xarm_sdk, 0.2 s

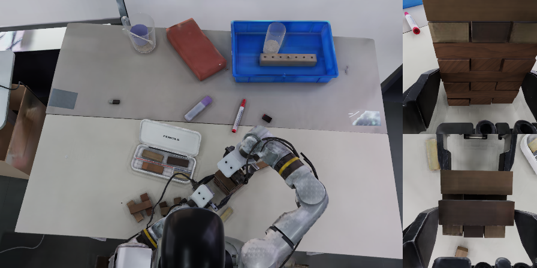R 259 -103 111, -24 27 -93, 76 65 -1, 67. L 232 -73 41, 63 -75 -21, -77 -64 1, 70. Camera -16 -16 1086, 37 1 -93, 1 -100 0
right.set_servo_cartesian([258.6, -103.5, 111.4, -179.4, -21.3, 130.3])
right.set_gripper_position(706)
left.set_servo_cartesian([231.6, -73.5, 40.7, 176.9, -77.8, -47.0])
left.set_gripper_position(738)

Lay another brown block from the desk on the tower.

right.set_servo_cartesian([256.8, -101.7, 106.6, -179.2, -21.2, 130.4])
right.set_gripper_position(590)
left.set_gripper_position(592)
